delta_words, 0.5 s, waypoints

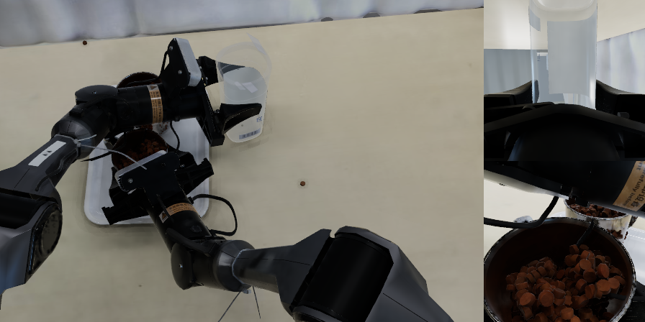R -154 765 407, -45 36 81, 88 0 48, 79. L 0 727 512, 92 22 31, -32 0 95, 68. Camera 836, -1 88 47, 100 1 0

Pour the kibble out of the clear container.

R left 3 down 23 near 3 ccw 1 tipright 1 open 21 L left 3 down 14 away 2 tipright 1 open 32
